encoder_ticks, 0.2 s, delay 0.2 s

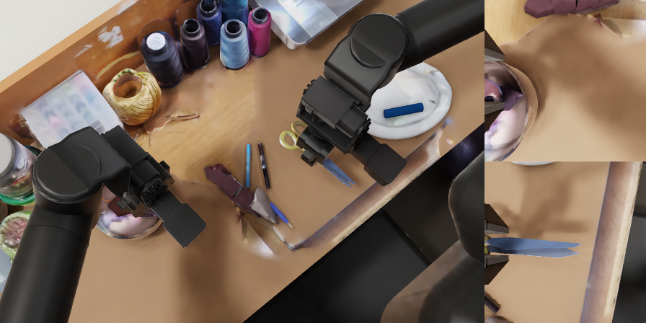R joints -55 -37 90 -108 43 -25 76, 273 -66 67, -1 0 -100, -18 98 0, 23. L joints -62 51 -84 -92 -36 -38 -68, 387 213 89, 0 1 -100, -11 99 1, 43. Camera 152 205 965, 21 -17 -96, -63 -78 0
1424,1625,3070,821,2539,1763,2910,23,1341,2626,1088,1001,1635,1618,1276,43

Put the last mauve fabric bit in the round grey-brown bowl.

1367,1538,3098,812,2604,1555,2804,0,1375,2604,1087,930,1634,1713,1240,45
